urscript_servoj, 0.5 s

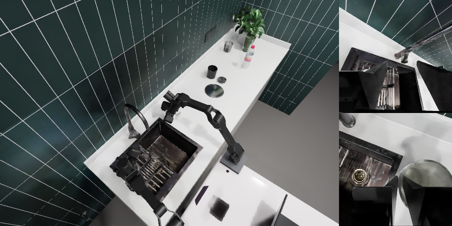R joints 3 131 122 -58 -8 -17, 535 -256 83, 37 15 -92, 36 -93 -1, 7. L joints -10 100 75 -3 19 -40, 500 161 189, 76 -47 -44, -5 -73 69, 60. Camera 35 366 1211, 36 -46 -81, -79 -62 0
servoj([0.0572, 2.2921, 2.1284, -1.0119, -0.1318, -0.2902]) # right
rq_move(235) # right
servoj([-0.1758, 1.7467, 1.3175, -0.0566, 0.3365, -0.6925]) # left
rq_move(77) # left

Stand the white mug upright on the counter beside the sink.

servoj([0.0578, 2.2848, 2.0702, -0.9589, -0.1288, -0.2899]) # right
rq_move(255) # right
rq_move(78) # left
